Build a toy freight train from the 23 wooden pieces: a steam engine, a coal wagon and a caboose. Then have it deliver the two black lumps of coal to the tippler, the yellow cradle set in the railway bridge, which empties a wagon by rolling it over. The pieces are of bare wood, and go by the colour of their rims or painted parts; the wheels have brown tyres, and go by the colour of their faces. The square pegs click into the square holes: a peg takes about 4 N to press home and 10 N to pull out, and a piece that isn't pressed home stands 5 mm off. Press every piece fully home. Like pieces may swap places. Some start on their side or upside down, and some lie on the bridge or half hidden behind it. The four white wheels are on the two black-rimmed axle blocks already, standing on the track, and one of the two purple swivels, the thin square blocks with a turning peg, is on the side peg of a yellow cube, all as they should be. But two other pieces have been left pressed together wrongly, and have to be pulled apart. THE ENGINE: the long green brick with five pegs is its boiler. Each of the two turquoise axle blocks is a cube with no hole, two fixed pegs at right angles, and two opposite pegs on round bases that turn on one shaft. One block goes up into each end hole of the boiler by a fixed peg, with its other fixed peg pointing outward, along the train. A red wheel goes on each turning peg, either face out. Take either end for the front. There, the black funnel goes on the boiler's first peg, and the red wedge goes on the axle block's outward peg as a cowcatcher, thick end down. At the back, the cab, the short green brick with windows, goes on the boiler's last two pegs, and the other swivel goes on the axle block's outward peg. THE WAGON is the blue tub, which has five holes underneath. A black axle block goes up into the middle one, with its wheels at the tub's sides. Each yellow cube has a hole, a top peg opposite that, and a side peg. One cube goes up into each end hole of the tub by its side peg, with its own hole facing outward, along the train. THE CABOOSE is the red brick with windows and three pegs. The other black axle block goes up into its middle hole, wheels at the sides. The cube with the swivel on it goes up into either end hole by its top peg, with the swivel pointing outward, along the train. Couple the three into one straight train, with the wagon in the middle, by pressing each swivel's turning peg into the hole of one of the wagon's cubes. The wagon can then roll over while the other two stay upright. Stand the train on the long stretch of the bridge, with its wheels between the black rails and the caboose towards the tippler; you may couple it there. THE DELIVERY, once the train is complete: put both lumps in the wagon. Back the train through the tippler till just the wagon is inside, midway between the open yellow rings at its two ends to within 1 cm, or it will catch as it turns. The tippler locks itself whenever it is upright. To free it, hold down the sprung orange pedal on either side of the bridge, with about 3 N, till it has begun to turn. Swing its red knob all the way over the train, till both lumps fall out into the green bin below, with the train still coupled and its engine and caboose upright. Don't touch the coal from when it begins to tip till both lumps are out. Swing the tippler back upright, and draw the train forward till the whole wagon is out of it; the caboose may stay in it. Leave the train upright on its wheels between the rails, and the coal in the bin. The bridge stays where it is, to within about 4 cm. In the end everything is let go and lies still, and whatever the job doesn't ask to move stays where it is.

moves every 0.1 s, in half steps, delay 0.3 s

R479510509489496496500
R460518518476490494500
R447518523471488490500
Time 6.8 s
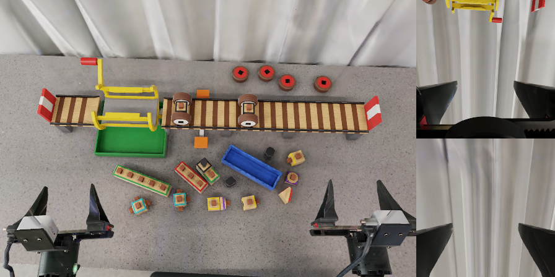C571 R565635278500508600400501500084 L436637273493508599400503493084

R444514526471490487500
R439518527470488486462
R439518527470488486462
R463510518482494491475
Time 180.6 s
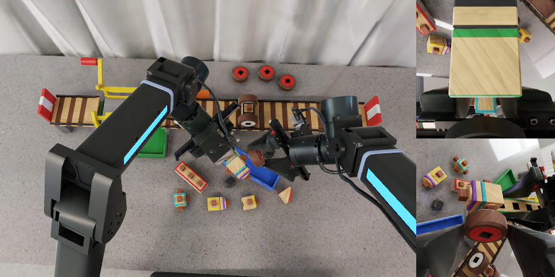C571 R523661296424564512448429547052 L510666299557575466575470559031

R491504502
R492504506 L503500497
R492504509 L506498495
R492506512 L508496494497502497490
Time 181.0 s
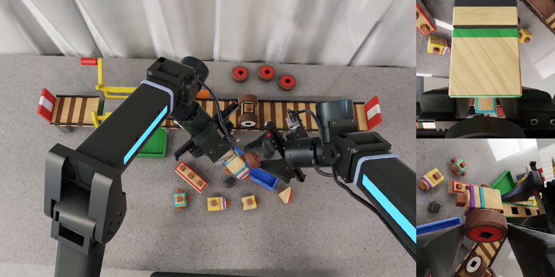C571 R521661296424563512448428547052 L509666299557575466575470559031

R493508514 L509494492
R496506511 L509492492
R499502508 L512494493
R499502508 L512492493
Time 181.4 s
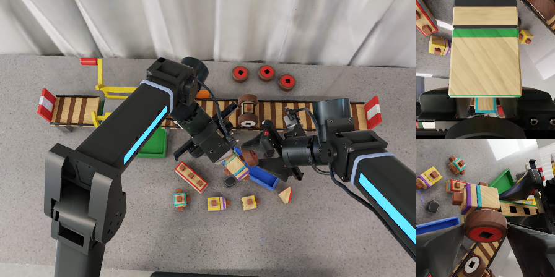C571 R520661297424563512448428547052 L509666299556575466575471559031

R498502507503502497490 L514492491
R495504504500492500490 L511492491
R494504502496484501490 L509494492
R494504499490472503490 L508494494
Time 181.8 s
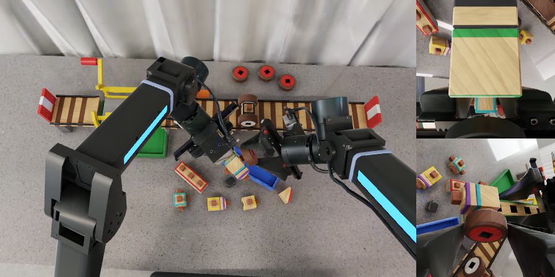C571 R520662297424564512448429547052 L509666299556576466575471559031

R495502494485464504490 L509494495
R498502494491474505490 L511494494
R498500491497488503490 L509494490
R499500496 L509494492
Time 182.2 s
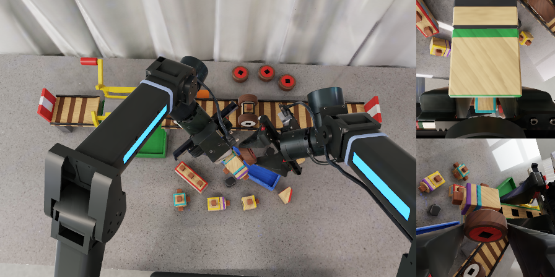C571 R519662298423563500444431546052 L509667300556576467575471559031

L506496495
L506496495
L506496495
L506496495
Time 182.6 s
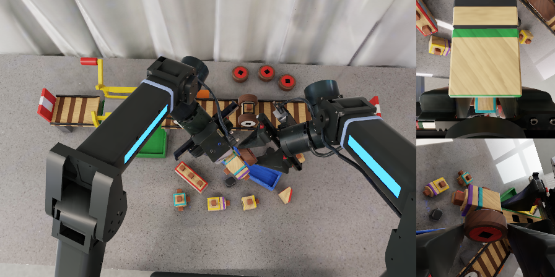C571 R519662297422562492441431543052 L509666299556575466575471559031

L506496495
L505496496
L505496496
L505496496
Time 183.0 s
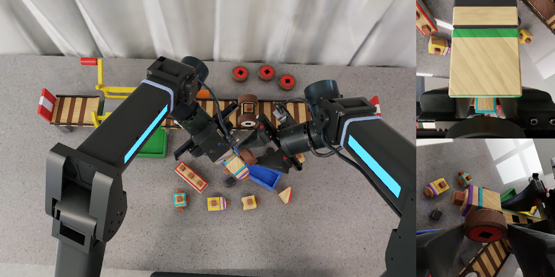C571 R519662297422562492441431543052 L509666299556575466575470559031

L505496496
L505496496
L505496496
R498502494496494501490 L506496501500498497490
R495502488491488502490 L505494503
R490502485496492508490 L511490507503498495490
R485502479502498512490 L517484512505498491490
R485502479498494510490 L524480516507496486490
R485500482491490505490 L529474523507496481490
R484498477488486505490 L533470524509496480490
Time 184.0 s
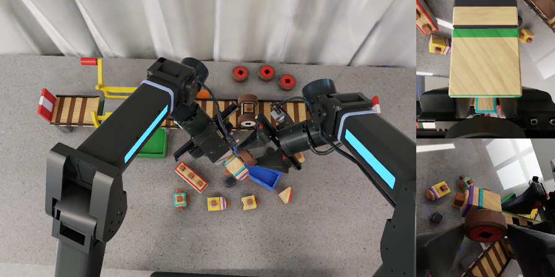C571 R518663296421560488441430542052 L509667298556575465575471559031

R483498473485490497490 L534466522508496478490
R481496471483492488490 L538464523508496475490
R480496470481494487490 L539462525510496474490
R479498468486502493490 L538462523510496474490
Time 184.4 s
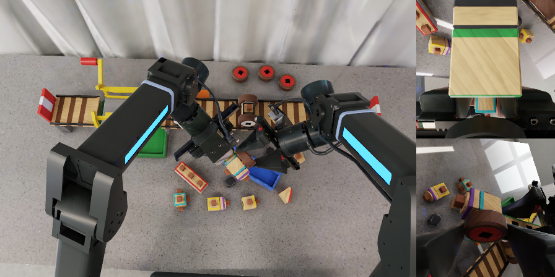C571 R518663296420558485441429540052 L509667299556575465575471559031

R479498468490508500490 L538462523510496474490
R480498470492500506490 L538462523510496474490
R481500474491492510490 L539462525508494475490
R480498473489492512490 L539462525508494475490
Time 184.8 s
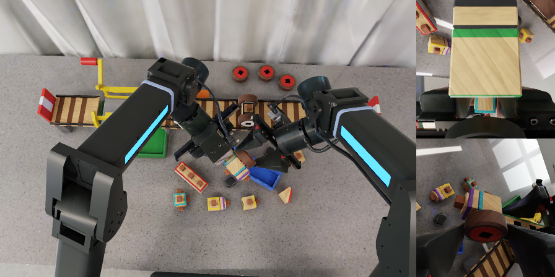C571 R518663295424564485437435542052 L509667299557575465575470559031

R481498471489494509490 L538462523508494475490
R481498471489494506490 L538462523508494475490
R481498471489494506490 L538462523508494475490
R481498471489494506490 L538462523508496475490
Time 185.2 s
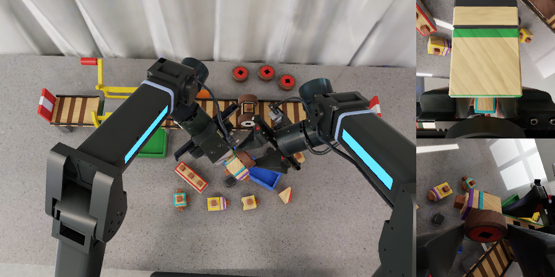C571 R518663295423562486438433541052 L509667299557575466575470559031

R481498471488496505490 L538462523508496475490
R481498471487496506490 L538460523508496475490
R481498471488496505490 L538462523508496475490
R481498471488496505490 L538462523508496475490
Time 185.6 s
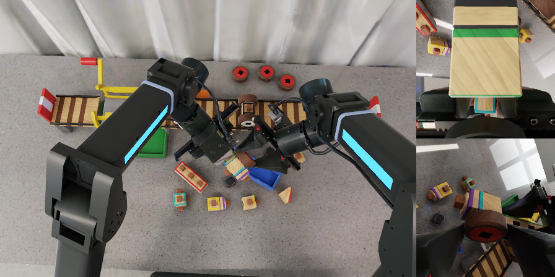C571 R518663295423562486438433541052 L509667299557575465575470559031

R481498471488496505490 L539462525508496475490
R483498473488496505490 L539462525508496475490
R483498473488496505490 L539460525508496475490
R486498480494496508490 L528472518507496481490
R491498486498498510490 L517482512505498488490
R495498491499498511490 L512490508504498492490
R498496494499498508490 L506494508503498495490
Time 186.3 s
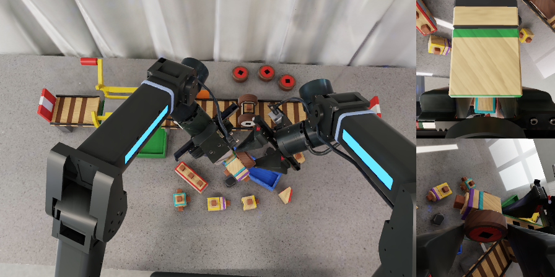C571 R518663295423562486439432541052 L509667299557575465575470559031

R499496496499500508490 L502498506503498497490
R499496498501500507490 L497500505503498500490
R501494502501502507490 L494504505503498503490
R501494502501502507490 L491504505
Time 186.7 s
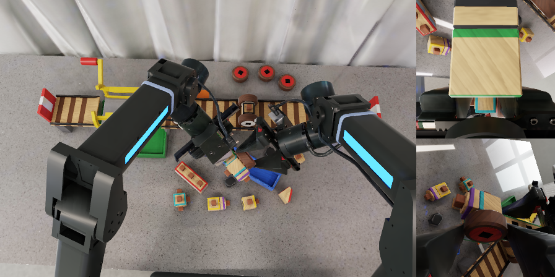C571 R518663295421559486441430539052 L510667298557574465575470559031

R501494504497502497490 L490506503502500506490
R502494506497502487490 L487508503502500509490
R504496507493504480490 L484508503500500510490
R506496511495504478490 L482510500500500510490
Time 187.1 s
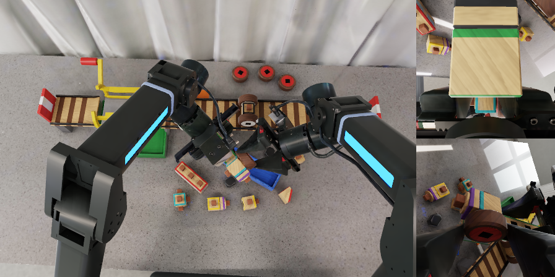C571 R518663295420558486442429539052 L510667298558574465575469559031

R506496508501504492490 L482510500500500510490
R505498506506502508490 L483512498500500510490
R504496507508502509490 L483512498500500510490
R504496507507502505490 L483510501500500510490
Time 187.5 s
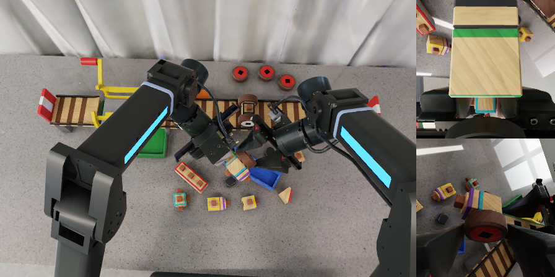C571 R518663295426565484435436542052 L510667298558574465575469559031

R505496509 L483510501500500510490
R505496509 L483510501502500512490
R505496509 L483510501500500510490
R505494509 L486510502500500510490
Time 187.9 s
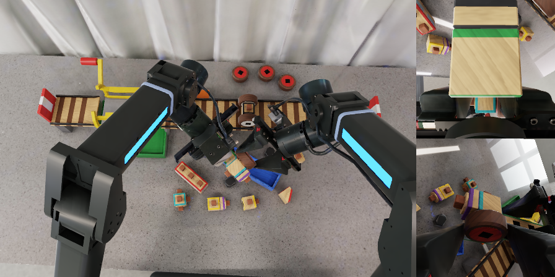C571 R518663295423562485438434542052 L510667298558573465575469559031

R505494509 L486508502500500510490
R505496506 L487510500499500508490
R505498506 L487510500501502507490
R504498505 L489510499501502507490
